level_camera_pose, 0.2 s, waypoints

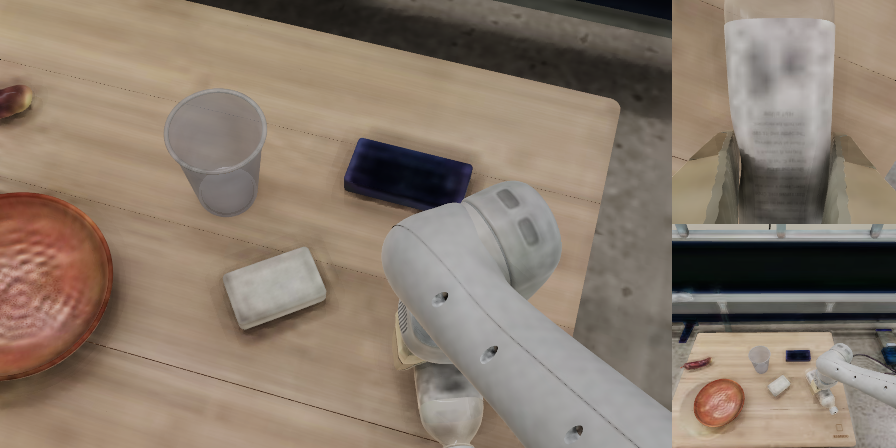R 104 907 341, -2 100 10, 100 1 8, 69. Camera 953, 0 88 47, 100 0 0
R526727335498600510600501508069

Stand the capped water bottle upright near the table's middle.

R520715337487599497599513495056
